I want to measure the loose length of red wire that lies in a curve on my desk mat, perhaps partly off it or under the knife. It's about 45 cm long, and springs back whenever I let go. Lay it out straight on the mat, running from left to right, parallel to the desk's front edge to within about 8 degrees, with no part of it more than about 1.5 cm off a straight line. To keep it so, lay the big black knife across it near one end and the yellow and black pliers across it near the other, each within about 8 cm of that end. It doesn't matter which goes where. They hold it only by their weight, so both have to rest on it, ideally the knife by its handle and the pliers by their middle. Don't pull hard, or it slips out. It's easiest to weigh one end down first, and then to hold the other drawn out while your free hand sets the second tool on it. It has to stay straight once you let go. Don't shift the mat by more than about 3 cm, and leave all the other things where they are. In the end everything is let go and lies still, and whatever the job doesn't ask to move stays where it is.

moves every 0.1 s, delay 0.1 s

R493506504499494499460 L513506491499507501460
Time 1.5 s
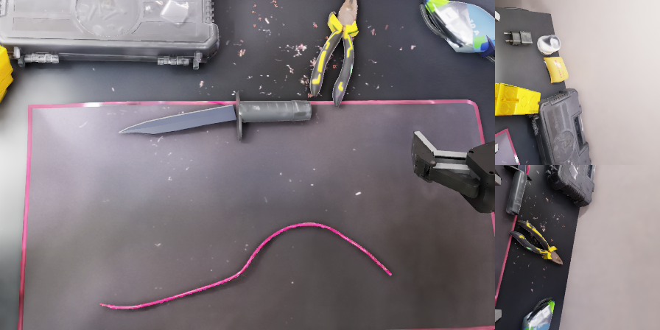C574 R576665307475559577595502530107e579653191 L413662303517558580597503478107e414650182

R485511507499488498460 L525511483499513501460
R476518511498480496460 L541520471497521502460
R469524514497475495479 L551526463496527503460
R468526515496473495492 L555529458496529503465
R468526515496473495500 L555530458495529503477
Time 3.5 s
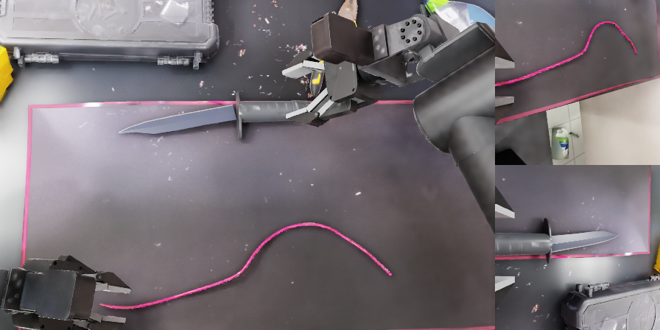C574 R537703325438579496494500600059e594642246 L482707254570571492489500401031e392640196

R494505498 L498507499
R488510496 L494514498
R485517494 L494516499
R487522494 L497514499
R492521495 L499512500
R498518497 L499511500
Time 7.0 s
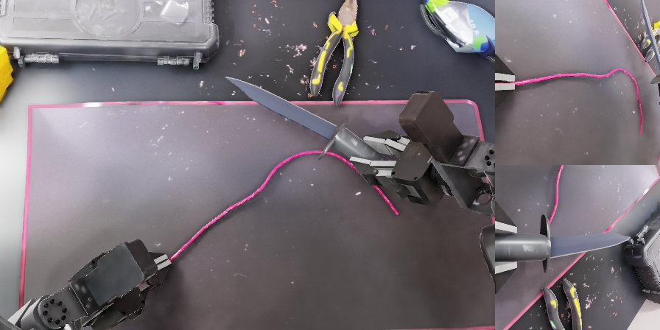C574 R564701304452579538562500579030e603642203 L496715267561571536551499414003e418651181

R519501490500530501490 L527499480501531500498
R520501490500529501490 L527499480501531500498
R521501491501529500490 L527499481501531500498
R521502491501530500490 L527499481502531500498
R519502492501528501490 L525499482502530500498
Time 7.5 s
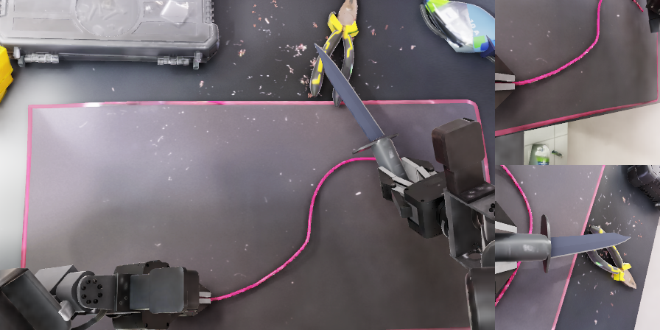C574 R575703299479579557594500534030e584650188 L510715256571570497497499400003e412654200

R519501494501527501490 L524500482501528500498
R514500496501519500490 L519499489501519500498
R507498500501511500490e492501499 L513499494501512500498
R504497501501505500490e505499500 L506499497501506500498
R503497501 L503499500
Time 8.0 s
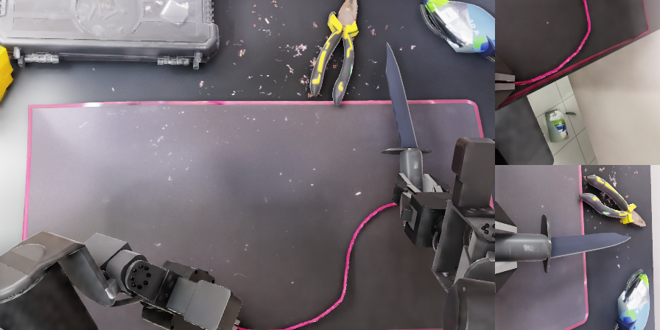C574 R582705296500579561600500499030e567654185 L518715249565571472461500408003e415657214

R501498501
R500498502
R500498502 L502499500
R500498502
R500498501
hold
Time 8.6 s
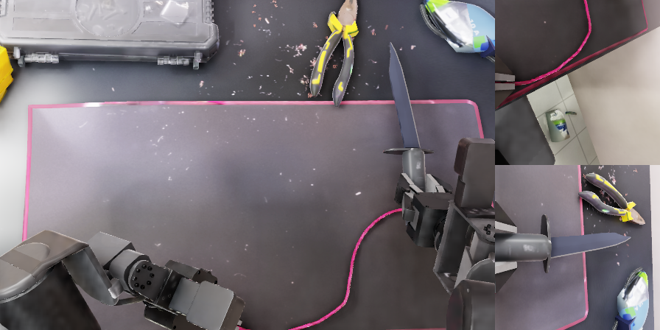C574 R582705296500579561600500499030e568653184 L519715249565571472461500408003e416657214

hold
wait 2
R509502496500499500490
R517505493500497500490
R529510486499496499490
R535512482499495500490e534482484
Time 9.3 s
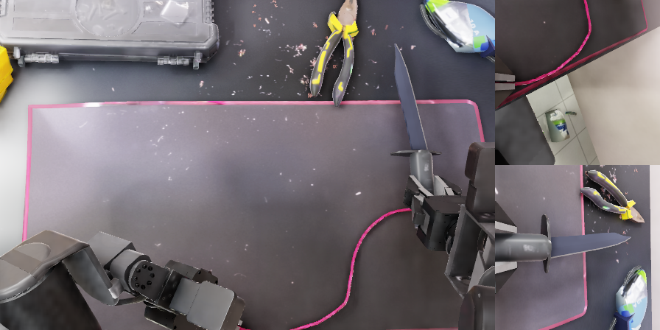C574 R586705295498578562600500503030e572652183 L519715249565571472461500408003e416657215

R532515483498496499490e531482487
R528517486498498498490
R511516492
R505515495
R500511498e508496500
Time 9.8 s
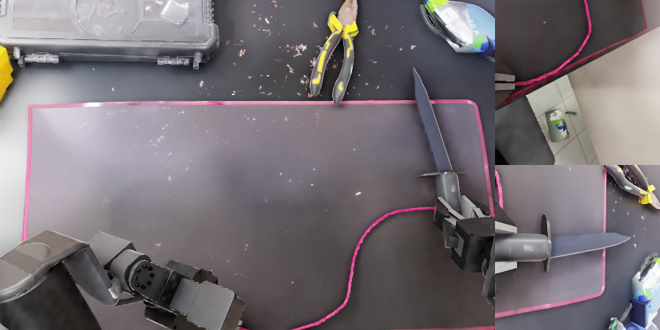C574 R598712290495579562600500508030e581646178 L519715249565571472461500408003e416657215

R499508499e510495500
R500504499
R499502498
R499501499
hold
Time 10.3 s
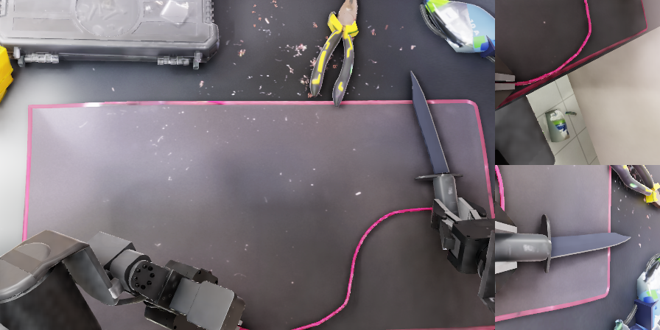C574 R598714289495579561600500508030e584645178 L519715249565571472461500408003e416657215

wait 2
R500501500500500500540
R500501500500500500540
R500501499500500500540
R500501499500500500523
R500501499499500500509
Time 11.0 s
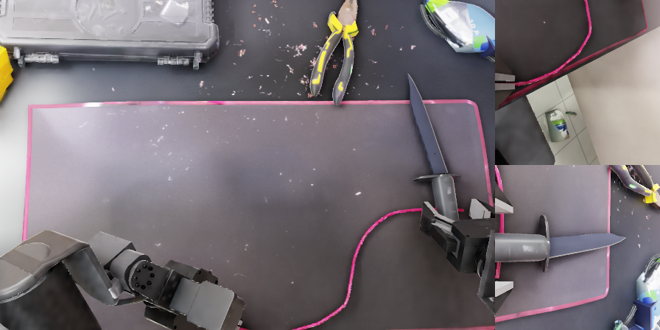C574 R598714290495579562600500508071e584645178 L519715249565571472461500408003e416657215

R500501499
hold
hold
hold
R500485500
R500470500
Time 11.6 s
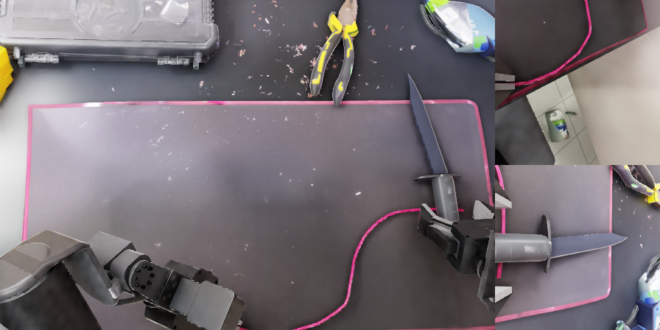C574 R597713289495579561600500508076e583646179 L519715249565571472461500408003e416657215

R491462515499506500500
R480463527498511500500
R466473547501510501500
R459488555500508501500
R454496557499507502500e467524567
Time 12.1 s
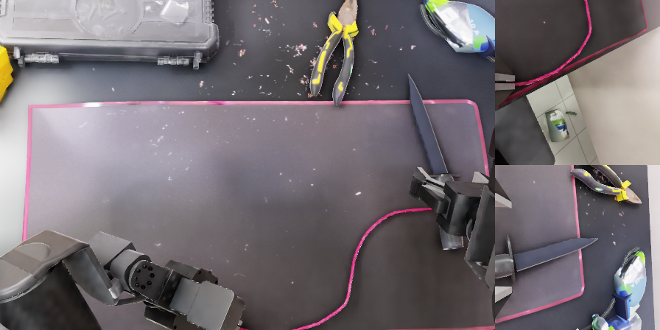C574 R589700300504582557600499494076e576654193 L519715249565571472461500408003e416657215

R454496558500508502500e463516565
R455497555499509501500
R453498555498509502500
R456502552498508502500
R464508549498509501500
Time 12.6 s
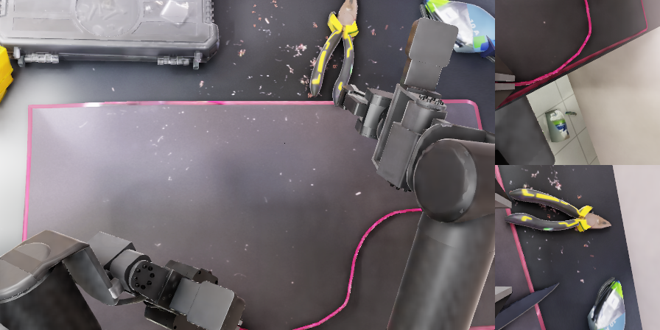C574 R567700327513584553597500477076e558660223 L519715249565571472461500408003e416657215

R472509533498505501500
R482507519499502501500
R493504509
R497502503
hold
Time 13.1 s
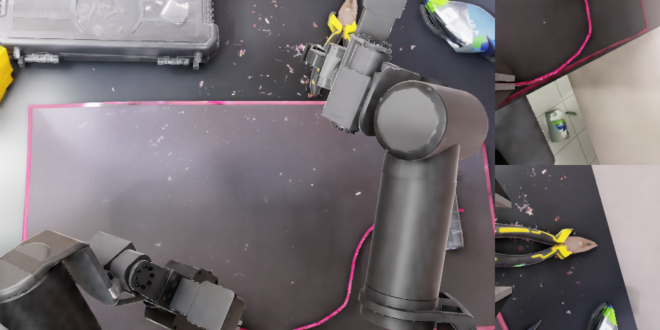C574 R557703340516585551595500470077e557658235 L519715249565571472461500408003e416657215

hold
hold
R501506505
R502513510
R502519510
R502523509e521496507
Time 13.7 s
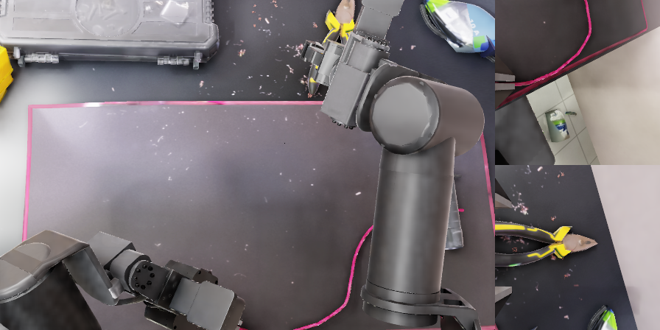C574 R557707343516585551595501470077e558658237 L519715249565571472461500408003e416657215

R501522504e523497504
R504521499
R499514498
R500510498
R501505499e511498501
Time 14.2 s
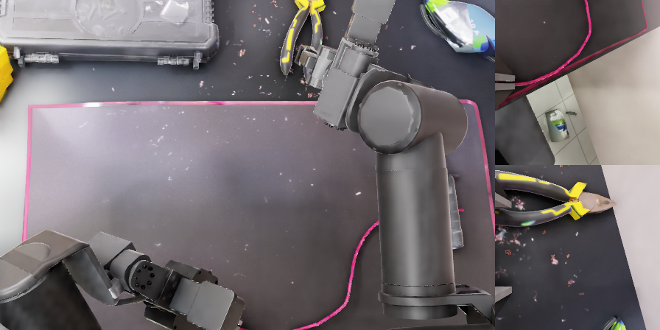C574 R557715345515585551595501470077e564657238 L519715249565571472461500408003e416657215

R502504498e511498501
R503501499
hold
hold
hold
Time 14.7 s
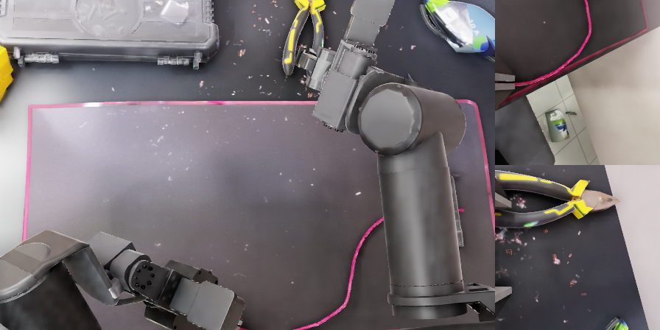C574 R557716344516585551595500470077e567656238 L519715249565571472461500408003e416657215

R501493499
R500486500
R497477504500499500500
R493471507500498500500e508495510
R481479519501494501500e509490521
R473493527501491499500
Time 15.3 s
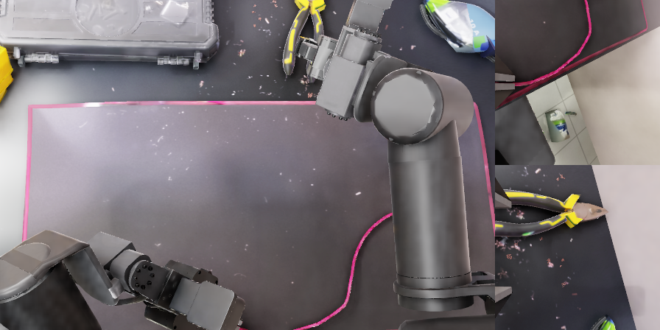C574 R555707346514585550596500473077e568655241 L519715249565571472461500408003e416657215

R475507522500493500500
R483515515501495500500
R493521506e506495508
R498521501e508496505
R502516499
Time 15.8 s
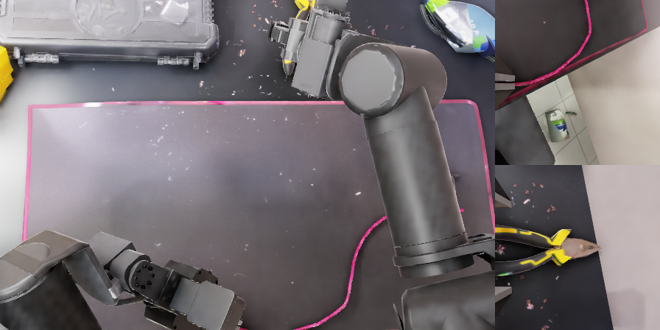C574 R546713354510585553598500481077e568651249 L519715249565571472461500408003e416657215

R500510499
R500504500
hold
hold
hold
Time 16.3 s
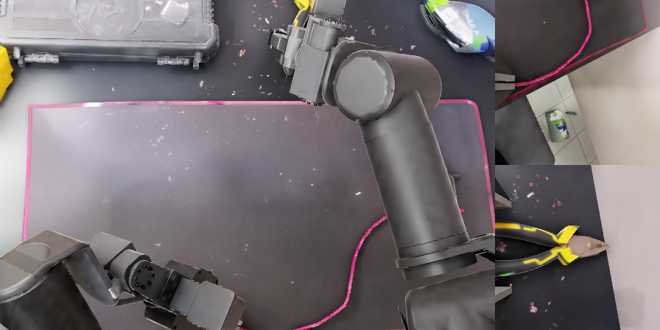C574 R547716353510585552598500482077e569651250 L519715249565571472461500408003e416657215

R499500501500500500460
R499500501500500500460
R499500501500500500460
R500500500500500500460
R500500500500500500460
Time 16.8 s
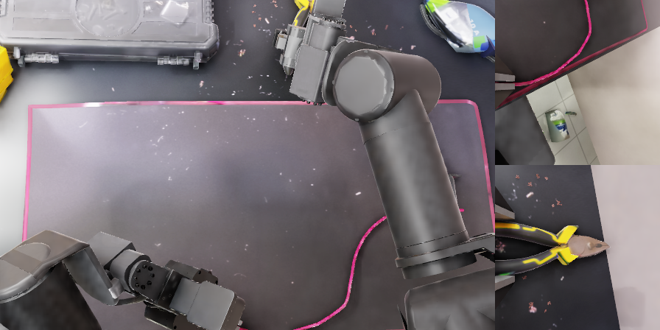C574 R547716353510585552598500482057e569651250 L519715249565571472461500408003e416657215

R500500500500500500460
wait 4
R500485498
R500470495500499500490
R496456484501495501490 L494500510500497500498
R494453470501491501490 L489500520500494500498
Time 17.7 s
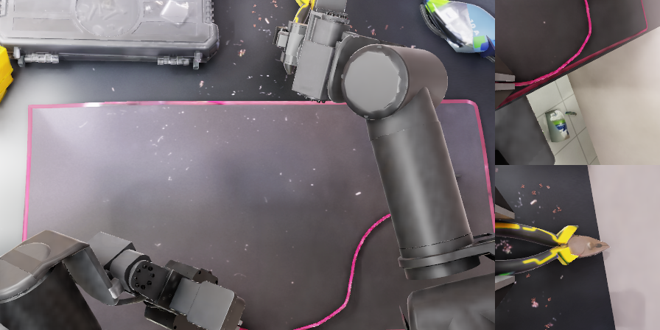C574 R545709350509585551599499484057e570652247 L519715249565571473461500408003e415657215

R486471454501491500490 L481501534500491500498
R482489445501492500490e514511457 L477502541499489500498
R474501437499491500490e514510454 L475502546500488501498
R475501438500492499490 L476501546501488501498
R467501440500491501490 L475502546500487501498
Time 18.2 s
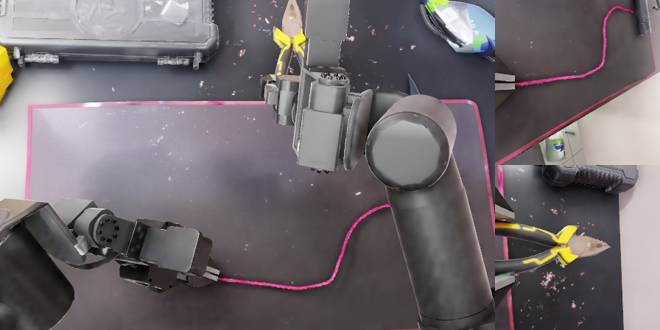C574 R536699325501585553600499500057e576656230 L510714267569570484478500403003e413656217

R465501441500491501490 L474503546500487501498
R462502443500491500490 L478502538500490501498
R460503444500491500490 L482501529500492500498
R463510448500491500490 L486502522500494500498
R467517451499491500490 L488502517500495500498
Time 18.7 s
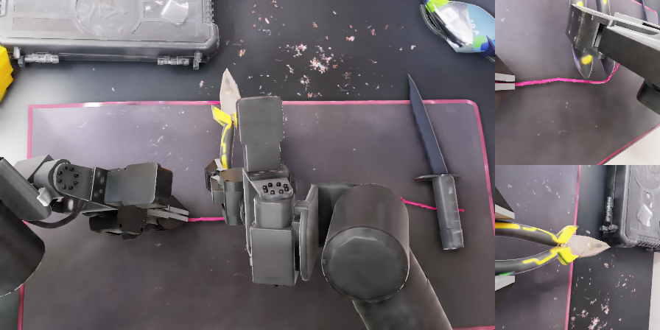C574 R518700297492584553599499515057e577658211 L500715286571571497495500400003e413655220

R478517464499493500490 L492501511500496500498
R487512477499496501490 L494501507
R496505491 L497502503
R498501497 L498501502
hold
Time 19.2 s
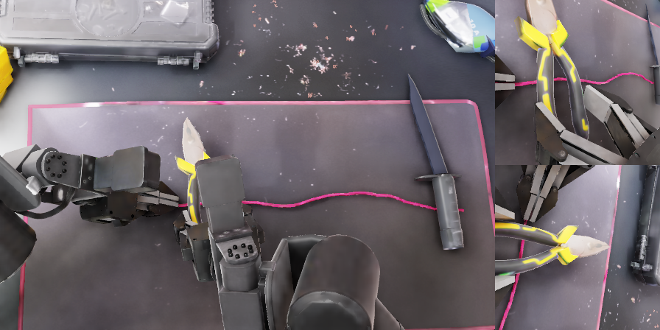C574 R510706284487585551597500524057e578657204 L497715290571571500500500400003e412655220

hold
R495504501 L498501501
R490508501 L496501501
R488512500 L494501500
R490514500 L493501500
R494514500 L494501499
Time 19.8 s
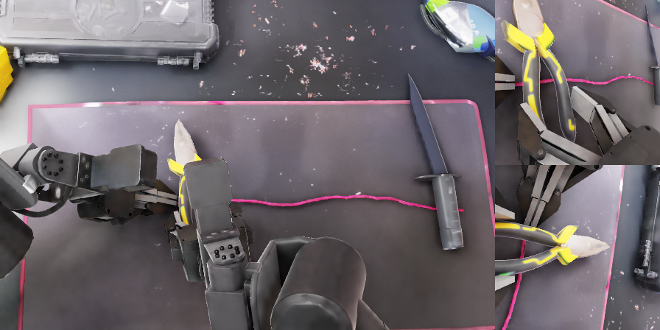C574 R507710284488585551597500523057e576657205 L496715290571571500500500400003e412655220

R497512500 L495501499
R500508501 L497501499
R500505501 L498501500
R501502501
hold
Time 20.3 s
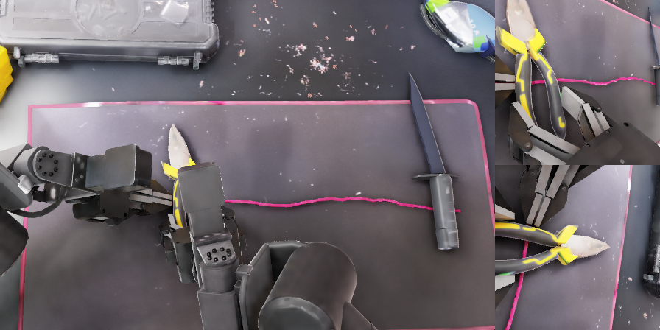C574 R505714284487585551597501524057e576657205 L495716290571571500500500400003e411655220

hold
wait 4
R501501500501500499514
R501501500501500499513
R500501499500500500511
R498499499
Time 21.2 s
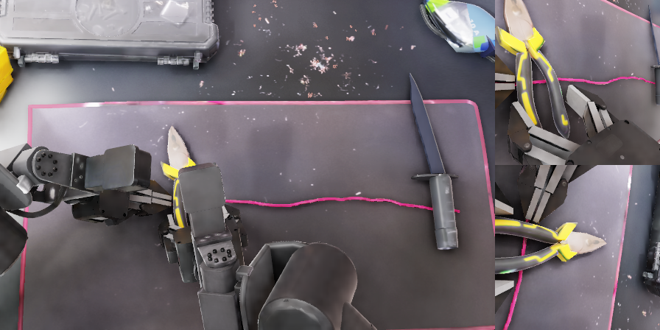C574 R506715284488585552597499523068e576657205 L494716290571571500500500400003e411655220

R498499499
hold
hold
R499485500
R499471500
R512456500
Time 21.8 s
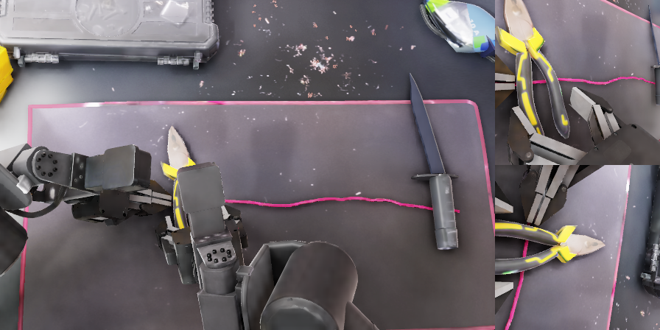C574 R506711283488585551597500524069e577657205 L494716290571571500500500400003e411655220

R526449497
R539455497 L499500500
R545464496
R536477497
R524485499 L499500500
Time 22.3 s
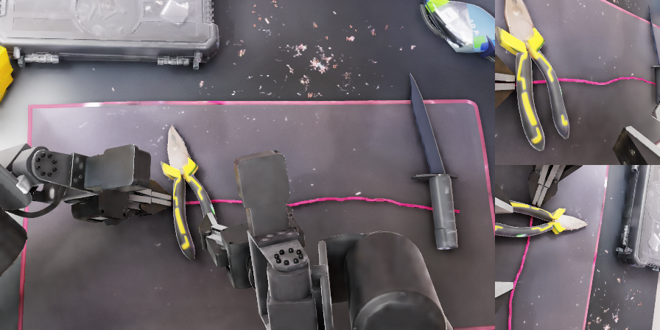C574 R520690281487585551597501524069e582654201 L494716290571571500500500400003e411655220

R511494499
R505499500
hold
hold
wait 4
L500500500500500500522
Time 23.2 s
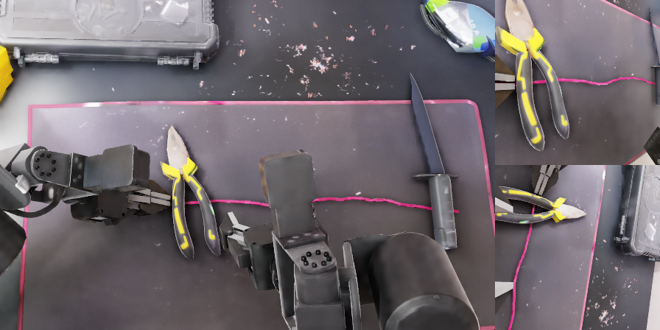C574 R524687281488585552597500523069e586653200 L494716290571571500500500400003e411655220

L500500500500500500522
L500500499500500500516
hold
hold
hold
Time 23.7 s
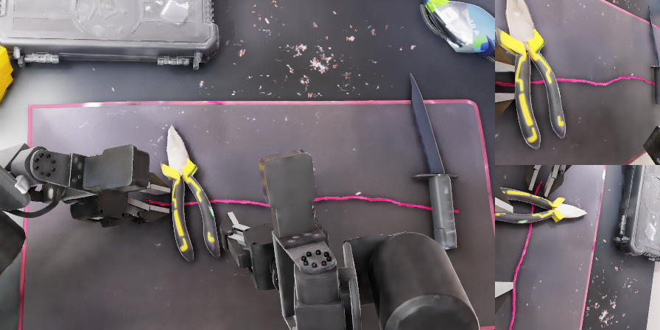C574 R524687281488585552597500523069e586653200 L494715290571571500500500400023e410654219

hold
L497490499
L495480499
L487470497
L481464493
L477465491
L477468489
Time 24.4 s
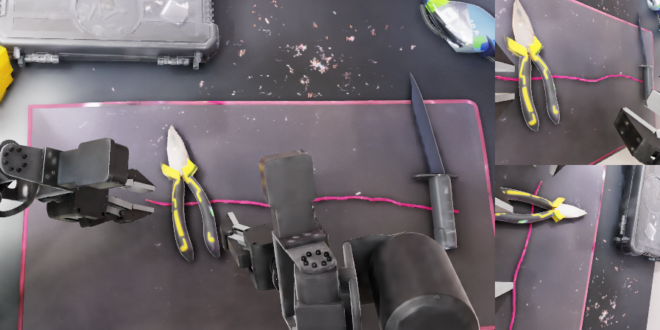C574 R524687281488585552597500523069e586653200 L487701287571571500500500400023e404651216

L482479491
L489487495
L495494497
L498498499
hold
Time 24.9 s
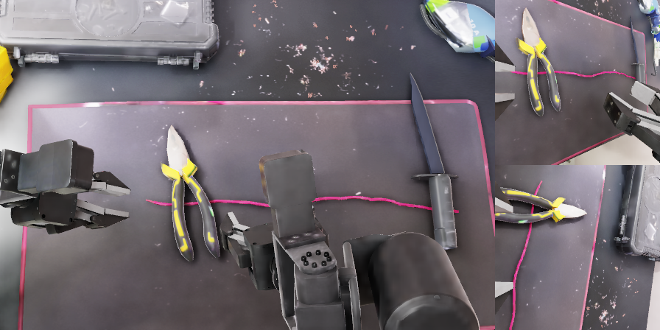C574 R524687281488585552597500523069e586653200 L482694285571571500500500400023e398647213

hold
hold
hold
hold
hold
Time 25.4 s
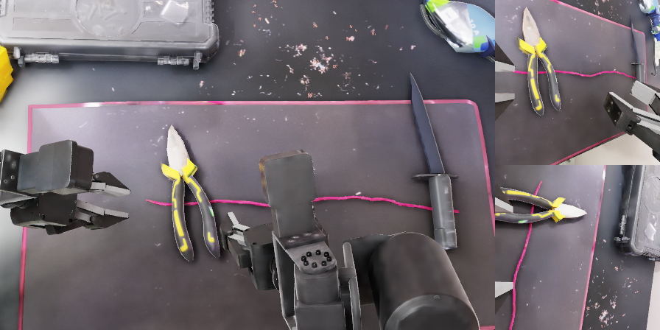C574 R524687281488585552597500523069e586653200 L482694285571571500500500400023e398647213

hold
hold
hold
hold
hold
